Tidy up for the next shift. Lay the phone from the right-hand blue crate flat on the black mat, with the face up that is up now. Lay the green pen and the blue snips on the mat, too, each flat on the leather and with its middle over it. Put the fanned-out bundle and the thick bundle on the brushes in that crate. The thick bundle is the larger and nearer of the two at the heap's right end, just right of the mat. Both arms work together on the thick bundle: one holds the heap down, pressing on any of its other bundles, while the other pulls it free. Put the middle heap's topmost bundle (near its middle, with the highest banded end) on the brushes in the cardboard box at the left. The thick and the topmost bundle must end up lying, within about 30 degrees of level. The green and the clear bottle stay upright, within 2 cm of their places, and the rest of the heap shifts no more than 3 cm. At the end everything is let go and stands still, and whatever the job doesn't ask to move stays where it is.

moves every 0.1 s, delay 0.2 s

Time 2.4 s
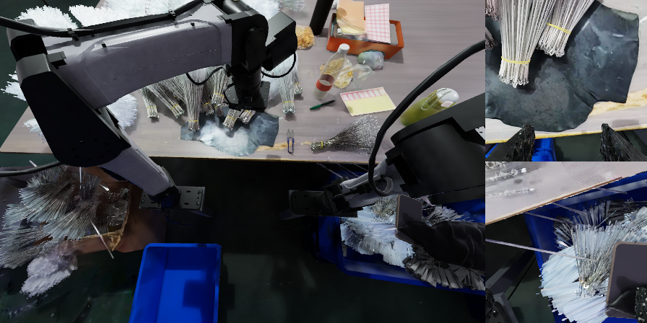C568 R624613288503599517594503465094 L506603334504596527599500485046

R521528469493501502500 L540515498
R520528469493501502500 L540515497499498500500
R520528469492501503500 L540516495498498501500
R521527469492502503500 L540517495498498501500
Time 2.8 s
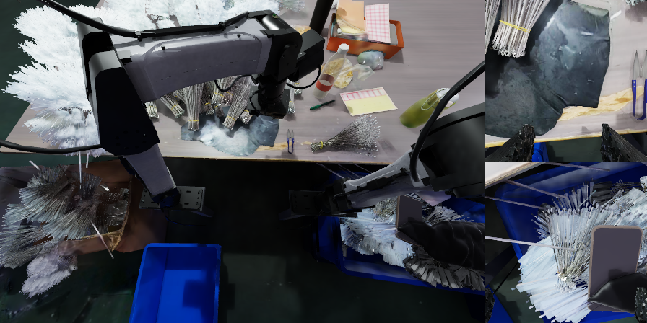C568 R632622279502599511592502461094 L519609333504597525599500485046

R521525471492502502500 L538518494497498501500
R522521472492502501500 L534519492496499502500
R522516476493502500500 L529519491495499502500
R519515478494501500500 L525518491494499502500
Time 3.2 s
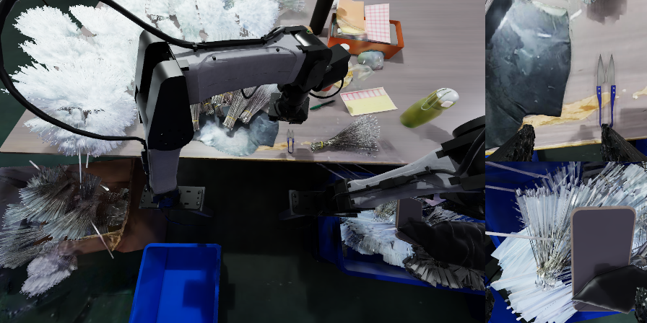C568 R637632271499600506590504457094 L533614332505597525599499484046

R515514482496500500500 L518518490495499503500
R512514484497499500500 L514518490495499504500
R509514488 L509519489496499504500
R506513491 L505518490496499504500
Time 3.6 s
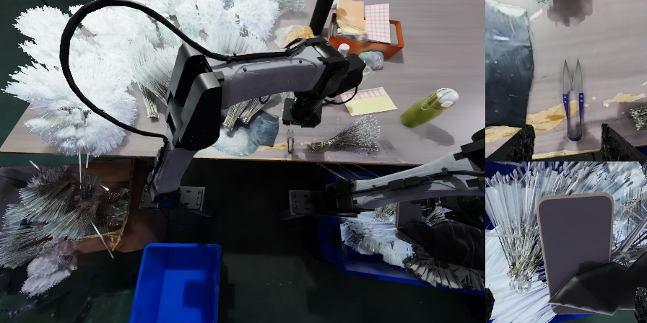C568 R642637266499600502589502454094 L542619332507597523599497484046

R503509494 L501514491497499504500
R500509496 L500514493497499503500
R496510496499499503500 L500514494498499503500
R494511497499499504500 L499514494498499503500
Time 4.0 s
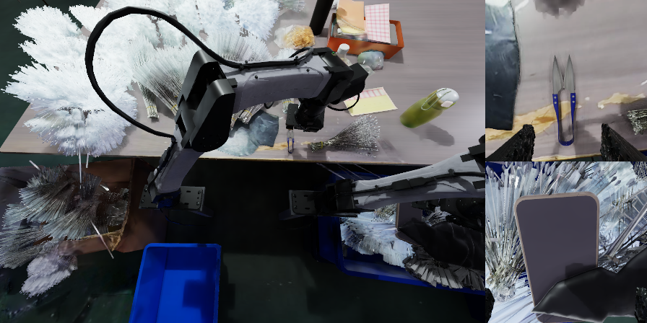C568 R645640265502600502589499455094 L544622331505597522599498484046

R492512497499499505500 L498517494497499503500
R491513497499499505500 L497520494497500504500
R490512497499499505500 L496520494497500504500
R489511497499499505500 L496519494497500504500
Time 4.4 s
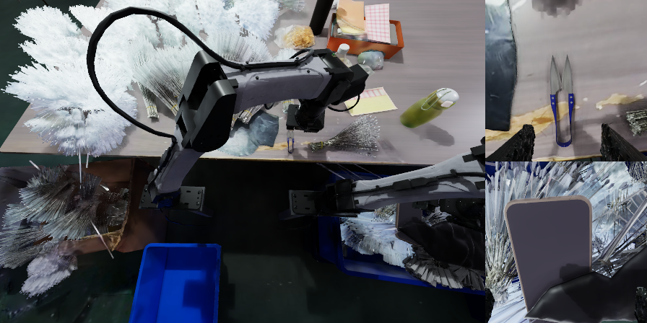C568 R646641265503600501589498455094 L544623331506597522599498485046

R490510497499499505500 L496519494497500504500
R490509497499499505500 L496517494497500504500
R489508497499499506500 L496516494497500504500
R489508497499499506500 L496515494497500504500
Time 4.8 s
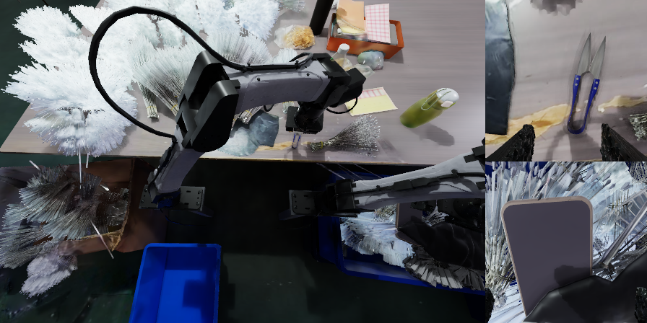C568 R647642265504600501589497455094 L544625331506597522599498485046

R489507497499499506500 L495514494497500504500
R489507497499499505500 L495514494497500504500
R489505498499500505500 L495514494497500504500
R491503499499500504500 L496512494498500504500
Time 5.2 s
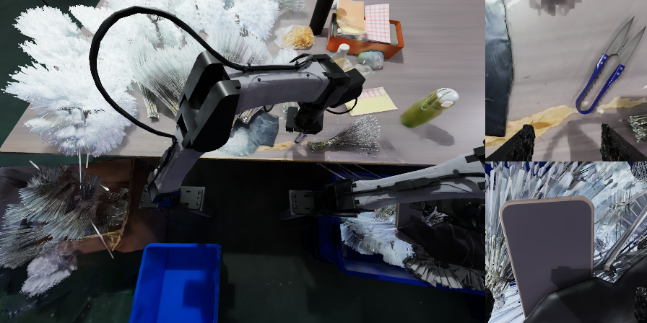C568 R646644264502600501590498455094 L544626331505597522599498485046

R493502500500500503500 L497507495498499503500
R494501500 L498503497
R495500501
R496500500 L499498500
